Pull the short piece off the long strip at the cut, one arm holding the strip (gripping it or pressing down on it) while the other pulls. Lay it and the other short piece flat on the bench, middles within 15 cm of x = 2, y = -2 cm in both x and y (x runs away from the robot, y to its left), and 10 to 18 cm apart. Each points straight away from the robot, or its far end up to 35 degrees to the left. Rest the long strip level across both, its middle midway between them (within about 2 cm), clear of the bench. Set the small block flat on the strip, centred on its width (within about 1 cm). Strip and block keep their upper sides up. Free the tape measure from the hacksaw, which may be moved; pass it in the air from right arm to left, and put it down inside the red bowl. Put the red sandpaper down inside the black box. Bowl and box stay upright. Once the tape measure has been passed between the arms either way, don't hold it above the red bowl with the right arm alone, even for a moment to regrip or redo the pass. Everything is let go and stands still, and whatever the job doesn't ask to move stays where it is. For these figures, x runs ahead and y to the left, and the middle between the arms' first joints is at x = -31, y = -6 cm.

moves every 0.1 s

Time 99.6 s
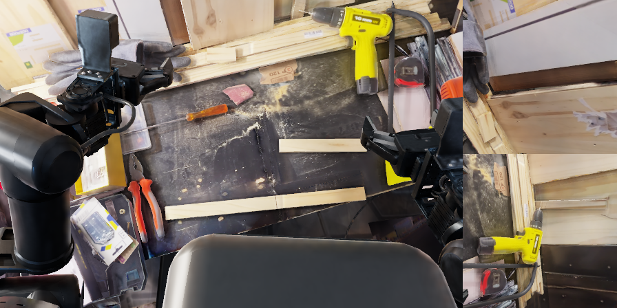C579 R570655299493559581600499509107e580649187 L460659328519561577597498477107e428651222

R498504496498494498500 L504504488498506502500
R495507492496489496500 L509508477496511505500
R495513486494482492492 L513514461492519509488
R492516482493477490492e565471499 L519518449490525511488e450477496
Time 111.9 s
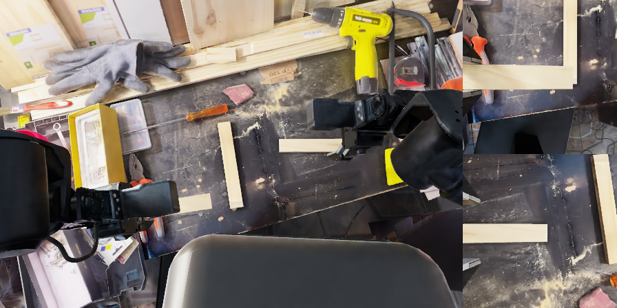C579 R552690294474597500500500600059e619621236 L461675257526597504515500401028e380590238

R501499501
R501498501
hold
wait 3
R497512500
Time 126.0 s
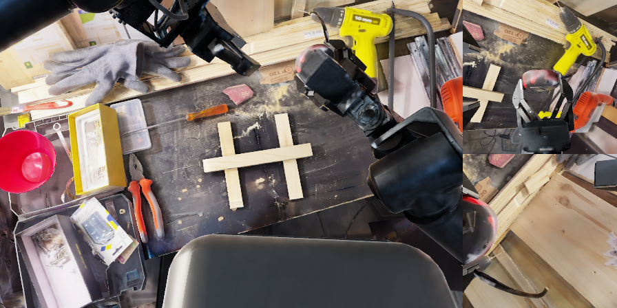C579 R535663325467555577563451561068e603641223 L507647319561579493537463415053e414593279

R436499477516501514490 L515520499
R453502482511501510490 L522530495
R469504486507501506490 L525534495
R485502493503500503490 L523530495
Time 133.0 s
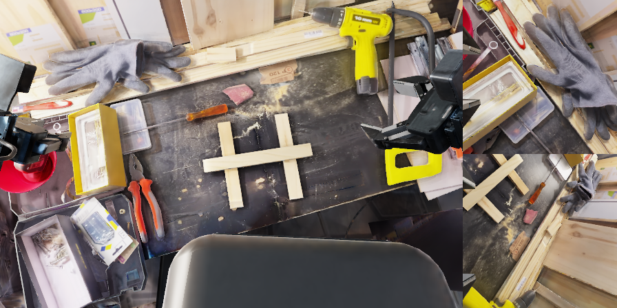C579 R559650299445571544562500578087e621627208 L421670294513594532592501461051e375578221

L564494539503493498509
L563497539503492499512
L563499539502492499508
L564499539502493498511
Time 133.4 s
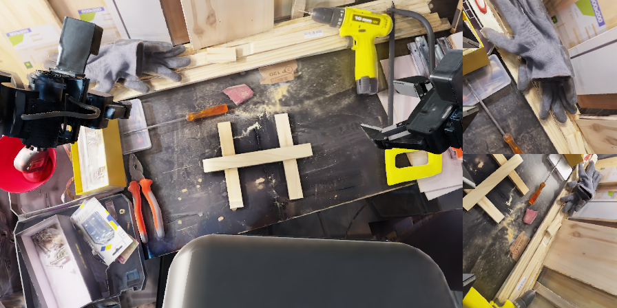C579 R559650299445571544562500578087e621627208 L446670309508593536596502473064e382593242

L564499539503492498508
L563501537502492498511e541543547
L564502536501492498508e547542544
L562510536501491498509
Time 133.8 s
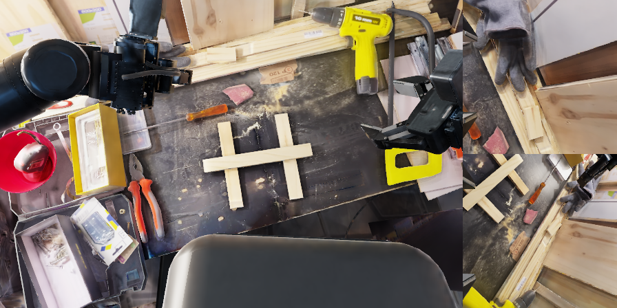C579 R560650299445571544562500578087e621627208 L471671324504592540599501486076e399609260

L560517537501491498505
L551527534501491499500
L543533531501492499500
L530527521500494499500
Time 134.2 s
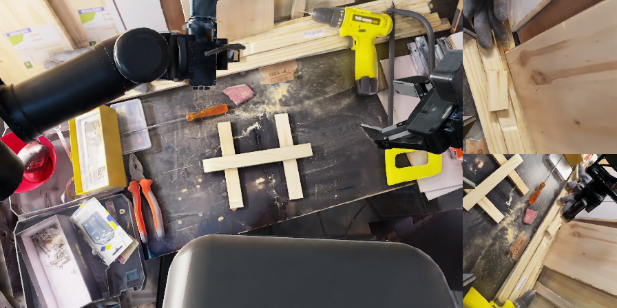C579 R560650299445571544562500578087e621627208 L490681337500591542600500499079e419618271

L520519513500496500500
L510509507
L505503502
L502500501
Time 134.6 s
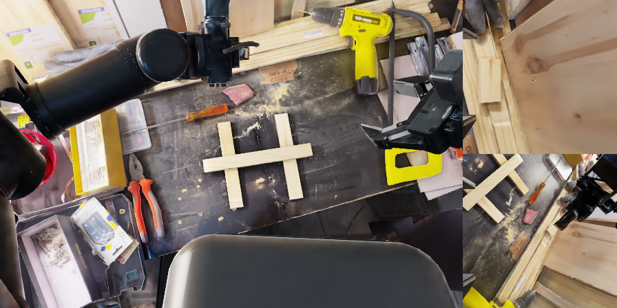C579 R560650299445571544562500578087e621627208 L494685339499591542600501502079e425620272

L502499501
L502499500
L502499500
L502499500
L502499500
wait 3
L501510503
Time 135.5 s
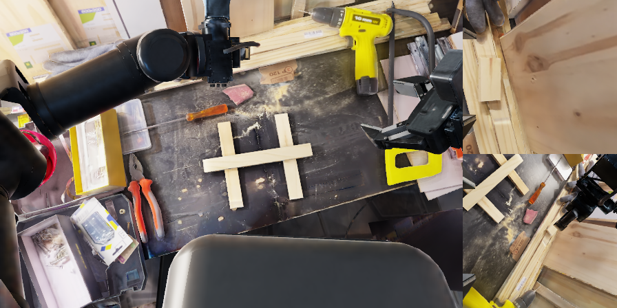C579 R560650299445571544562500578087e621627208 L495685340500591542600500501079e426620272

L501521506
L498529508
L498531509
L497524507
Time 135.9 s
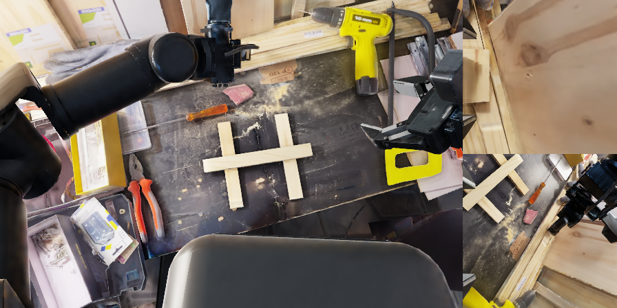C579 R560650299445571544562500578087e621627208 L495695344500590543600500501079e430621273

L497517504
L498509502500500500460
L499504500500500500460
L498502499499500500460
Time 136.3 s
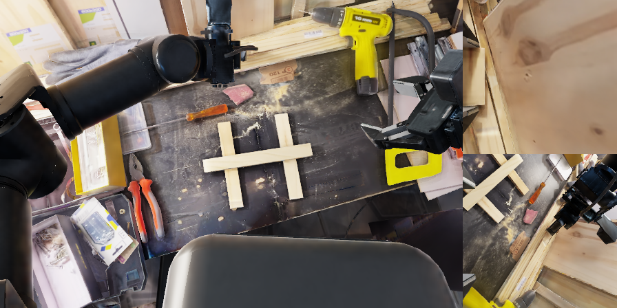C579 R560650299445571544562500578087e621627208 L495698345500590543600499501064e431622273

L498502499499500501460
L498502499499500501460
L498502499500500501460
L500491494
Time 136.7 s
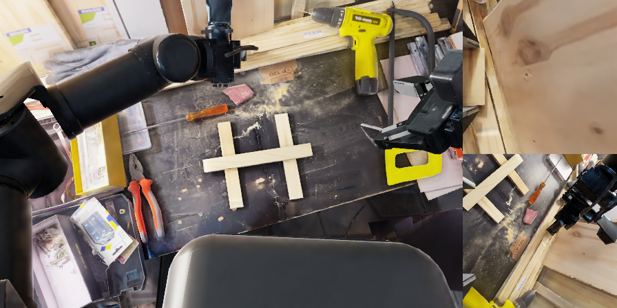C579 R560650299445571544562500578087e621627208 L495698344499591542600500501064e431622273

L501480488
L505474487
L505475486
L504486491
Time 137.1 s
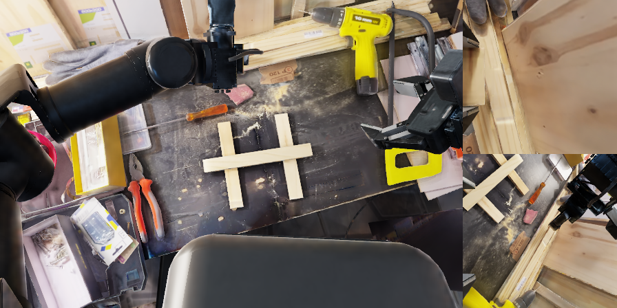C579 R560650299445571544562500578087e621627208 L496689338499591542600501501064e427621272

L502495498
hold
L499498501
L499498501
hold
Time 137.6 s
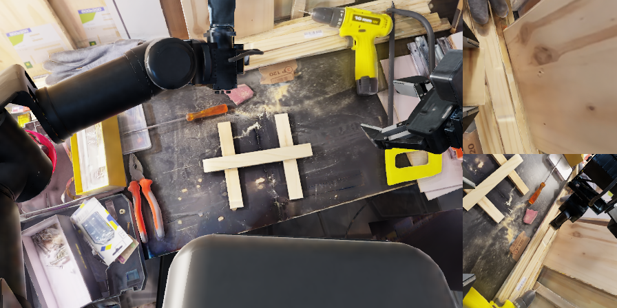C579 R560650299445571544562500578087e621627208 L496689338499591542600500501064e426621272

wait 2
L504500491500499500490
L507501481500498500490
L515504462499498499490
L519505450499497499490
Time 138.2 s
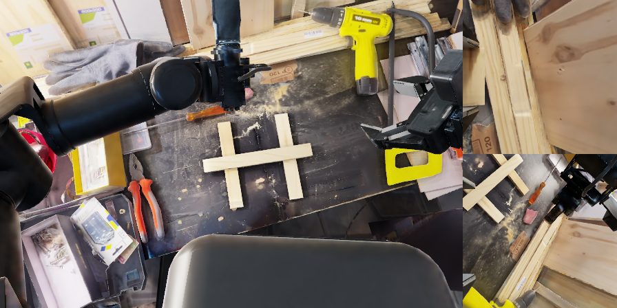C579 R560650299445571544562500578087e621627208 L499688328497590543600500505064e426626268

L525506441499497499490
L526507437499497500490
L528507434499497499490
L528507434499497499490
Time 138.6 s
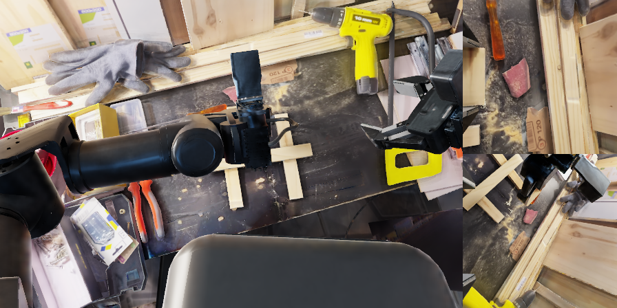C579 R560650299445571544562500578087e621627208 L506690308494590543599501512064e427634260

L525512439498497499490
L518513450501499502490
L509518473502502503490
L503521492501503502490
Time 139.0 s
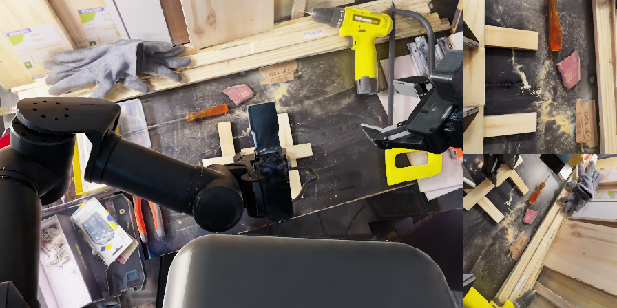C579 R560650299445571544562500578087e621627208 L514695287494591541599500516064e435626271

L499519501e507498503
L500516499e507497504
L500507502501501500517
L500502502501500500517
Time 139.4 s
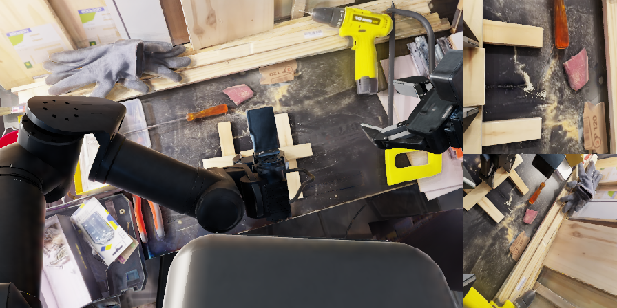C579 R560650299445571544562500578087e621627208 L514701287494591541599500516065e437626272

L500500501501500500515
L500500501501501500506
hold
hold
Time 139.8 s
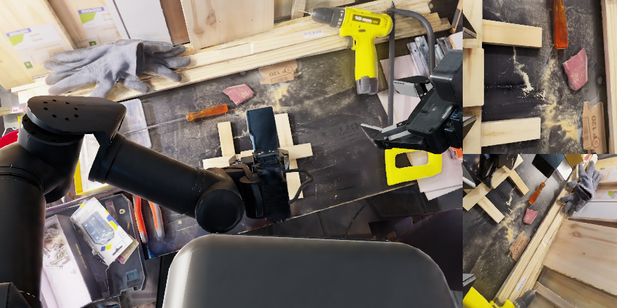C579 R560650299445571544562500578087e621627208 L514701287494591542599500515080e437625272

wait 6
L500489500
L500478500
L495473518495502500500
L489473535491505499500
